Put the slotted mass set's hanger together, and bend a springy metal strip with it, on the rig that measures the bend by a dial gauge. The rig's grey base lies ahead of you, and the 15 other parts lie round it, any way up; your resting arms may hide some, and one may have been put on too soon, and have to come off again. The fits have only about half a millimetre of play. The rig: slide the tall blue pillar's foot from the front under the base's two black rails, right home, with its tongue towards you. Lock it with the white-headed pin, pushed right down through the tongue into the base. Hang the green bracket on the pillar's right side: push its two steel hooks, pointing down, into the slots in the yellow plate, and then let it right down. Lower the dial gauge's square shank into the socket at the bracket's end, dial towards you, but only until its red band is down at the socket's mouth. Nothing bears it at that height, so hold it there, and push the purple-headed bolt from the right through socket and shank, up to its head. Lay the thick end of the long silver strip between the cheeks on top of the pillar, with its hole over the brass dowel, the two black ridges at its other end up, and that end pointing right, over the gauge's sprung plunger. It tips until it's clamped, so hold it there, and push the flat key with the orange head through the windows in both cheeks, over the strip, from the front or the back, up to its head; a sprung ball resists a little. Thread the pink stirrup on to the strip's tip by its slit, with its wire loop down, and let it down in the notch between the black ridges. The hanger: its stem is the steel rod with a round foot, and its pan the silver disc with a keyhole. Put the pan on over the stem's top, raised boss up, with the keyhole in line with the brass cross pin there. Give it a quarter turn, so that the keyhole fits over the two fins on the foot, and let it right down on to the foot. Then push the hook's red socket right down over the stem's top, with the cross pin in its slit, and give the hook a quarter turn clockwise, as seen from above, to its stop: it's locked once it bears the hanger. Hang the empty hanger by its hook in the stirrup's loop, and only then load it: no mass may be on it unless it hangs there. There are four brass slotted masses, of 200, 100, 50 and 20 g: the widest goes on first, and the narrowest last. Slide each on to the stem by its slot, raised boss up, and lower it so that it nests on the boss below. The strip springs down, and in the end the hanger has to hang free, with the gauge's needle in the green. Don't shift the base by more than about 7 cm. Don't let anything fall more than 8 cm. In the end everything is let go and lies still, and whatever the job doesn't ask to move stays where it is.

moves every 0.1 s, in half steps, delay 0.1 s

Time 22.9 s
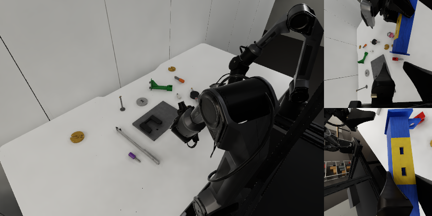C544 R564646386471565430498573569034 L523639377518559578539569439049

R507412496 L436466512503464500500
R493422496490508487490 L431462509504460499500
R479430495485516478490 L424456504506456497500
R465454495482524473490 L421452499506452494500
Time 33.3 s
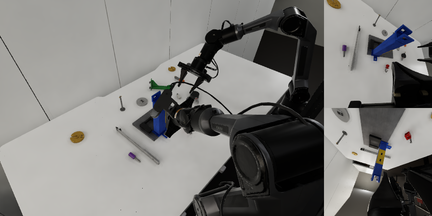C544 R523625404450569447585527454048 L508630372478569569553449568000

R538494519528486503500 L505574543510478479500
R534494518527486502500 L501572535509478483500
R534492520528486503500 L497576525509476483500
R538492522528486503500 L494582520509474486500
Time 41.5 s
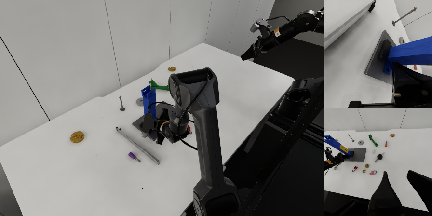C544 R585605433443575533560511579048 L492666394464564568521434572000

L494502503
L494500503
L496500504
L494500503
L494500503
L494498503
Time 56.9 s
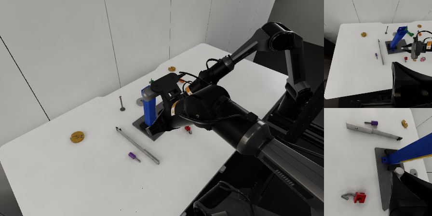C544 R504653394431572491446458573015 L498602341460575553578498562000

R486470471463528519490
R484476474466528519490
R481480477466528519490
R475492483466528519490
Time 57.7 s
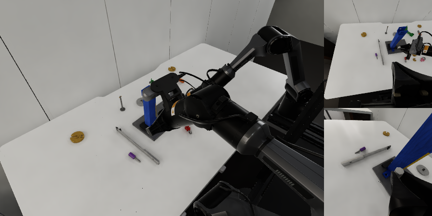C544 R498654390417555493481485597015 L498602341460575553578498562000

R468522495471522516490
R469512494477516517490
R477508494486510514490
R485506493493504510490
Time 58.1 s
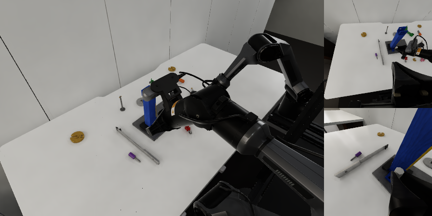C544 R494659391413549496493497600015 L498602341460575553578498562000

R487506493497500506490
R489506491
R490506493
R490506496
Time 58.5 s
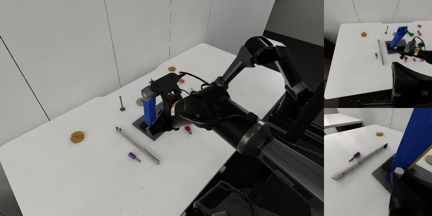C544 R494661391413549496495498600015 L498602341460575553578498562000

R490502496
R490496493
R490492493500498506490
R490490496500498506490
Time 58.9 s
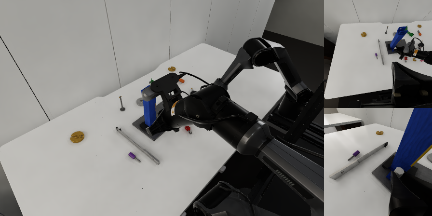C544 R494663391413549496495499600015 L498602341460575553578498562000

R490490496
R492492494
R493494496
R496496496
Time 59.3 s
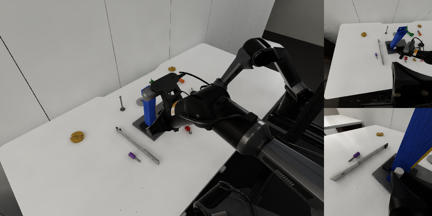C544 R493662390412547496494499600015 L498602341460575553578498562000

hold
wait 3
R500502494
R502504490
R503502492
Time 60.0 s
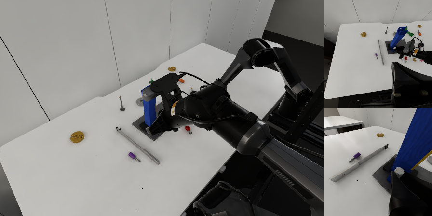C544 R493662390412547495494499600015 L498602341460575553578498562000

R501502496
hold
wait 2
R503504503500504500490
R503506503
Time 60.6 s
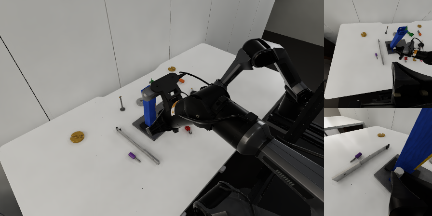C544 R493662389412546495494499600015 L498602341460575553578498562000

R503508503
R503508500
R503508500
R503506500
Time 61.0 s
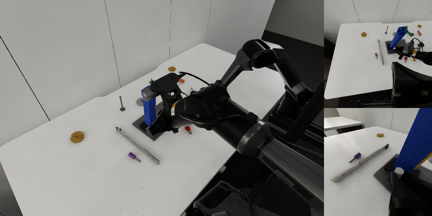C544 R493663389411546496495499600015 L498602341460575553578498562000

R503506500
R503506500
R501506501
R503506500
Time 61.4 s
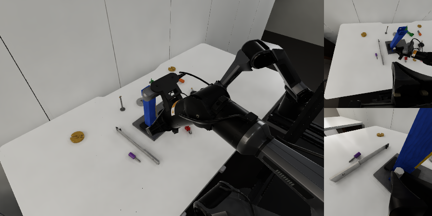C544 R493663389411546496495499600015 L498602341460575553578498562000

R501506501
R501506501
R501506501
R501504501
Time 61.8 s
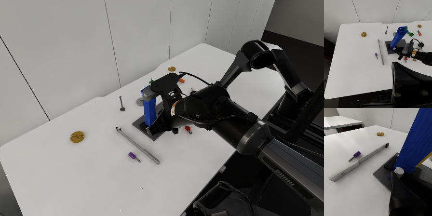C544 R493664389412547496495499600015 L498602341460575553578498562000

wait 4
R500508500
R500514500
R500516500
R499516499
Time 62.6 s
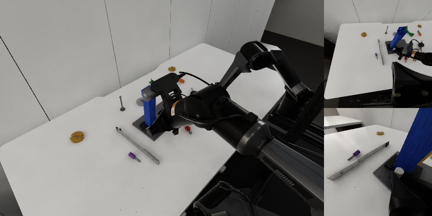C544 R493666389412546496495499600015 L498602341460575553578498562000

R499510499
R500506500
hold
hold
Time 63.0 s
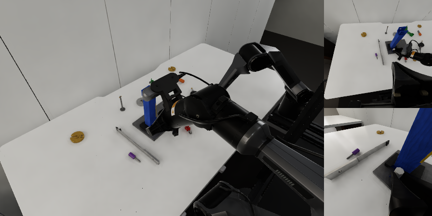C544 R493667389411546497495498600015 L498602341460575553578498562000

hold
R500500500500500500504
R500500500
R503500500500500500508
hold
R503502500500500500514
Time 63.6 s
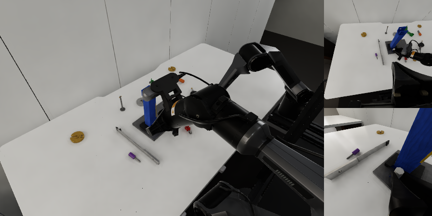C544 R493667389411546497495498600016 L498602341460575553578498562000

hold
R503500500500500500496
R504502499500500500490
hold
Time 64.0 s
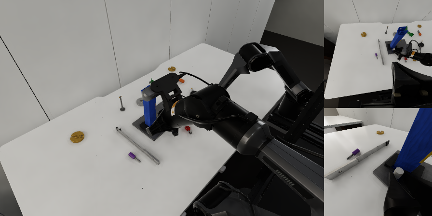C544 R493667389411546497495498600019 L498602341460575553578498562000

R504502499
R504502499499500499507
R504502499500500497507
R513496499
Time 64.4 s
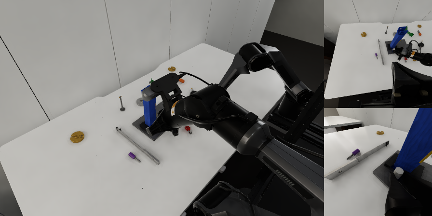C544 R493667389411546497495498600025 L498602341460575553578498562000

R521492499
R523486498
R513480499
R507476499
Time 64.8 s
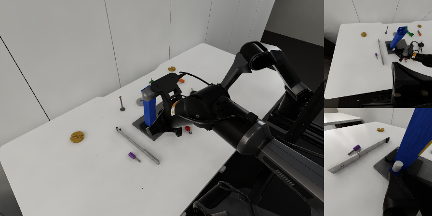C544 R497668389413548496495498600025 L498602341460575553578498562000

R508478500
R511478500
R511478500
R511478500
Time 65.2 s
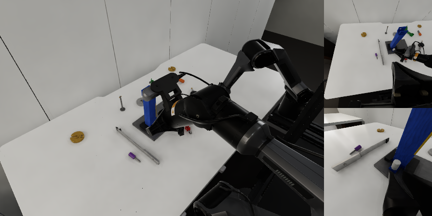C544 R500666389412548496495498600025 L498602341460575553578498562000

R506480500
R500484500
R497484500
R497486500
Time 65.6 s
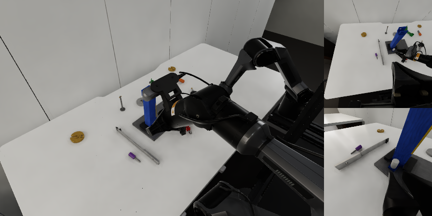C544 R501665389412548496495498600025 L498602341460575553578498562000

R497486500
R497486500
R497488500
R497492500
hold
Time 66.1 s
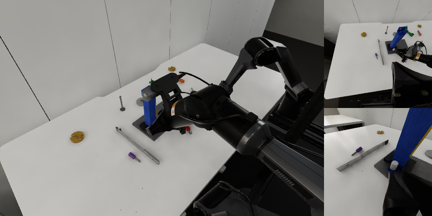C544 R500664389412547496495498600025 L498602341460575553578498562000

hold
hold
R523490500
R545480501
R550470524506504494500
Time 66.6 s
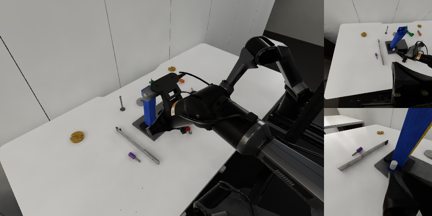C544 R504662389412547496495498600025 L498602341460575553578498562000

R546464548510506490500
R538462563513508485500
R537470576515508478505
R535476580515508475505
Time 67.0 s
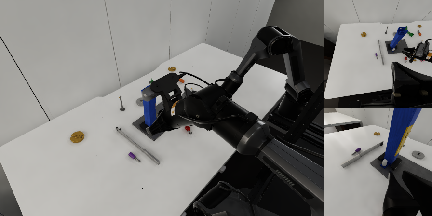C544 R510654397414551502499493600027 L498602341460575553578498562000

R537480581515508472500
R529492556510504479500
R520500558506504477500
R513504571502506476500
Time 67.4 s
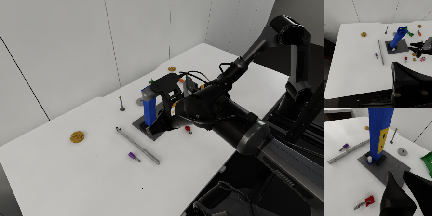C544 R514651408421560509501487599029 L498602341460575553578498562000

R508500581503506475500
R493504588500508480500
R480514583497506483500
R473524582495506486500
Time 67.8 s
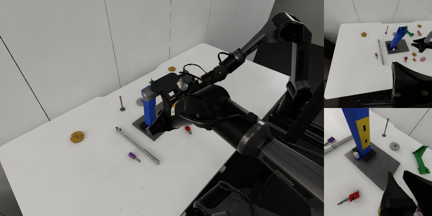C544 R514650422428568513505486599029 L498602341460575553578498562000

R483528555496502487500
R485530553493504490500
R480532560492504491500
R475534572490502493500
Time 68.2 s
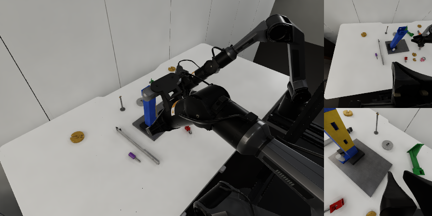C544 R510654432432572513508489599029 L498602341460575553578498562000

R482528556493500493500
R485524556492498497500
R480524563490498501500
R475526572490498501500
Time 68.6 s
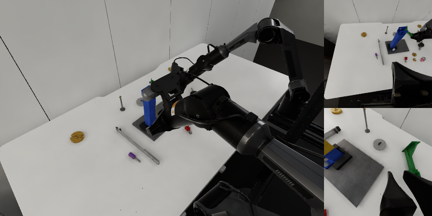C544 R507657442433574512510493599029 L498602341460575553578498562000

R482520553493498501500
R485516553491498503500
R483514552491494505500
R482514553493494507500
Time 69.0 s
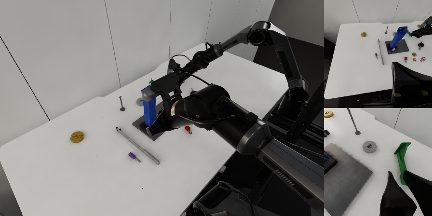C544 R504659453432572511511496599029 L498602341460575553578498562000

R488514551493496507500
R491510528494496503500
R490512518494494503500
R490516515496494504500
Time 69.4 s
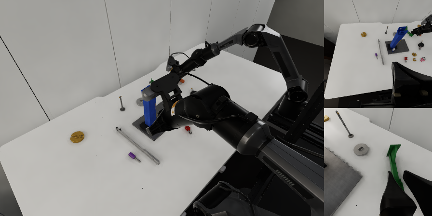C544 R503660461429570510512499599029 L498602341460575553578498562000

R490520515497494503500
R493520515497494503500
R493514513
R491514505
